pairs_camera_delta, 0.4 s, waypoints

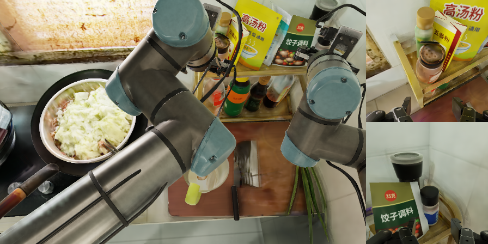R 363 -172 652, 40 -42 82, 88 42 -21, 56. L 62 -141 649, 22 2 97, 90 37 -21, 65. Camera 911, 0 -45 -90

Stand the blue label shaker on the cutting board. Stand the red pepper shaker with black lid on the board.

R: position x=+0 y=+0 z=+0 grip=-1 | L: position x=+2 y=-16 z=-14 rotation rx=+3.9 ry=+0.5 rz=+0.5 grip=-1
